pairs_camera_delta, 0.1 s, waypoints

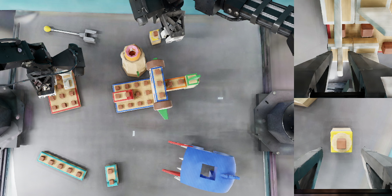R 38 -218 667, -26 18 95, -29 -95 10, 47. L -322 -64 688, -25 19 95, 25 96 -12, 17. Camera 721, 0 -12 -99

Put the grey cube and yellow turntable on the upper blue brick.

R: position x=-2 y=+3 z=+10 rotation rx=-0.2 ry=+0.1 rz=-0.1 grip=+1 | L: position x=+1 y=+0 z=-1 rotation rx=+0.0 ry=-0.1 rz=+0.4 grip=+1
